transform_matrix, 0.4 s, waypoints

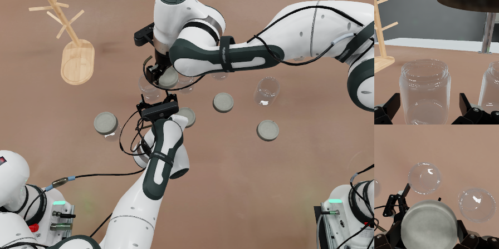R 409 97 193, -2 12 -99, 66 -75 -11, 82. L 416 153 66, 94 27 -21, 28 -96 1, 89. Camera -91 17 1042, 36 1 -93, -1 -100 -1
right matrix: 0.754 0.657 -0.021 0.409 0.654 -0.747 0.123 0.097 0.065 -0.106 -0.992 0.193; gripper: 0.082
left matrix: 0.194 0.283 0.939 0.416 0.069 -0.959 0.275 0.153 0.979 0.011 -0.206 0.066; gripper: 0.089

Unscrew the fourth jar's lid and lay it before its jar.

right matrix: 0.967 0.254 0.016 0.363 0.253 -0.965 0.072 0.113 0.034 -0.065 -0.997 0.166; gripper: 0.042
left matrix: 0.227 0.331 0.916 0.296 0.071 -0.944 0.324 0.142 0.971 -0.009 -0.238 0.073
